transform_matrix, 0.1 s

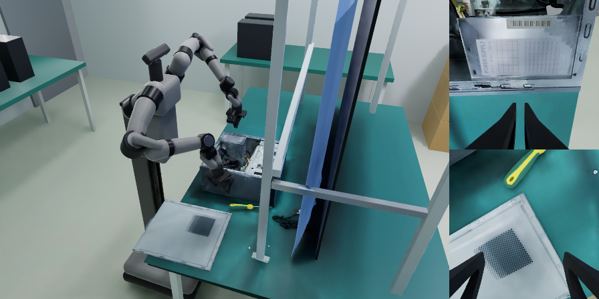R 367 -172 188, 16 12 -98, 90 -42 9, 73. L 264 309 218, -2 0 -100, -100 -2 2, 7. Camera 774 -1207 1153, -29 77 -56, 93 36 0
right matrix: 0.401 0.903 0.155 0.367 0.899 -0.421 0.125 -0.172 0.178 0.090 -0.980 0.188; gripper: 0.073
left matrix: 0.017 -1.000 -0.015 0.264 -1.000 -0.017 -0.003 0.309 0.003 0.015 -1.000 0.218; gripper: 0.007

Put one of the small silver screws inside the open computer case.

right matrix: 0.512 0.833 0.210 0.382 0.823 -0.546 0.158 -0.168 0.246 0.092 -0.965 0.176; gripper: 0.074
left matrix: 0.005 -1.000 -0.014 0.259 -1.000 -0.005 -0.006 0.322 0.006 0.014 -1.000 0.216; gripper: 0.000
